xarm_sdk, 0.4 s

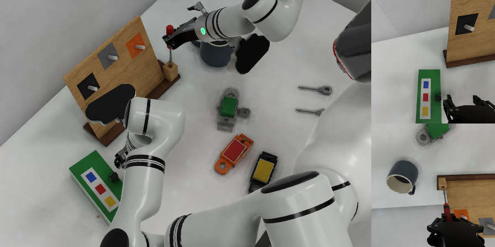R 485 -70 172, 69 2 -72, -1 100 2, 16. L 373 171 92, 25 -5 -97, -18 -98 0, 58. Camera -31 463 1079, 33 -37 -87, -75 -66 0
right.set_servo_cartesian([485.3, -70.1, 172.0, 178.4, 43.6, 179.2])
right.set_gripper_position(217)
left.set_servo_cartesian([373.0, 170.6, 91.8, 179.9, -15.0, -10.4])
left.set_gripper_position(794)

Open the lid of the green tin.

right.set_servo_cartesian([490.1, -69.4, 174.4, 179.5, 44.1, 180.3])
right.set_gripper_position(5)
left.set_servo_cartesian([377.9, 171.6, 93.7, 180.0, -14.8, -9.6])
